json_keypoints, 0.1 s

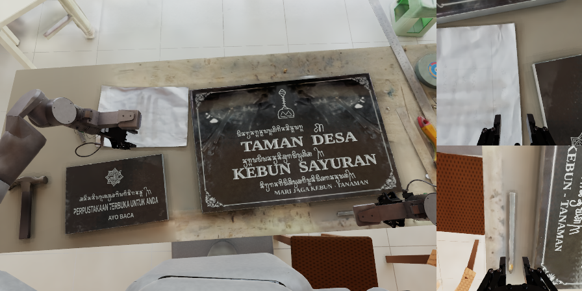R 153 -456 74, 0 0 -100, 100 3 0, 23. L 414 250 58, -2 -40 -92, -100 8 -1, 37. Camera 156 -17 855, 26 0 -96, -6 -100 -2
{"right": {"points": [153.0, -455.7, 193.8, 131.6, -456.8, 73.8, 174.3, -455.5, 73.8]}, "left": {"points": [416.5, 297.1, 167.7, 385.4, 252.1, 57.2, 442.0, 247.3, 57.9]}}

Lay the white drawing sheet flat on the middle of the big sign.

{"right": {"points": [152.9, -455.7, 193.7, 131.1, -456.8, 73.8, 174.5, -455.4, 73.7]}, "left": {"points": [418.1, 294.9, 160.3, 386.8, 249.0, 50.3, 442.4, 244.5, 50.5]}}
